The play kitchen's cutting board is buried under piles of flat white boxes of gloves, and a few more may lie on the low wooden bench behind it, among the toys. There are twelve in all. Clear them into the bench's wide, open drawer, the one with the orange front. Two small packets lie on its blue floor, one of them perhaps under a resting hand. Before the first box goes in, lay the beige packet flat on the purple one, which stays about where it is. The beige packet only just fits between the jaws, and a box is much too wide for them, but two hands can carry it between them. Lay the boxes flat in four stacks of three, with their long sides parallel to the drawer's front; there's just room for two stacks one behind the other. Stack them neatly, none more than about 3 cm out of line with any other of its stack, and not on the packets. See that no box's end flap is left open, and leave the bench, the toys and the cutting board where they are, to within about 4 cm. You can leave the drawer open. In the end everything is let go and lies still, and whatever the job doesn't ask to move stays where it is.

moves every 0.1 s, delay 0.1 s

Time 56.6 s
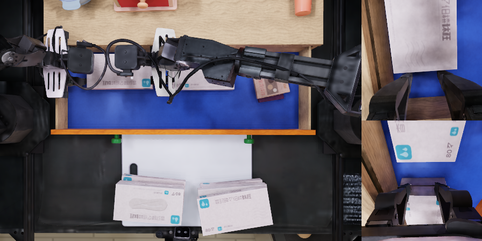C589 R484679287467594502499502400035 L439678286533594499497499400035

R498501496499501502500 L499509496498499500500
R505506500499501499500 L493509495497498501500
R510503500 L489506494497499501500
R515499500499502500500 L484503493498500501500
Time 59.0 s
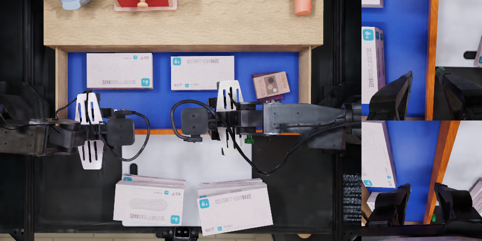C589 R519662254467594500506502400035 L465661249535594503507501400035

R525498474 L516499471
R525499476499498500500 L516500473500500501500
R529499474 L520498470500498501500
R533498467500497499500 L522498464
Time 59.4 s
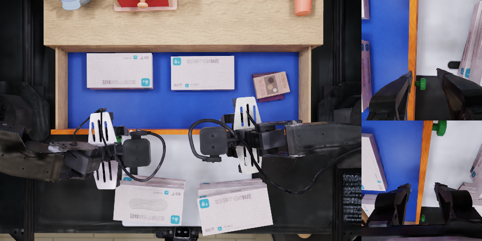C589 R527660246465594499507501400035 L472660239534594504509501400035

R526500474500497499500 L515499471
R526501476 L515499472500499501500
R529501475500499499500 L519498470
R534501468500497498500 L523497464
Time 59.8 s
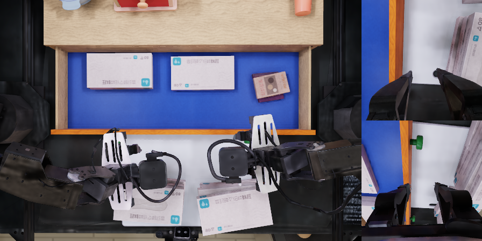C589 R534658237465594498509502400035 L479659230534594505511501401035

R526502476500497498500 L515498472499500500500
R526503478 L515499472499499500500
R528503476 L518499469500498500500
R533503470500498499500 L522498463
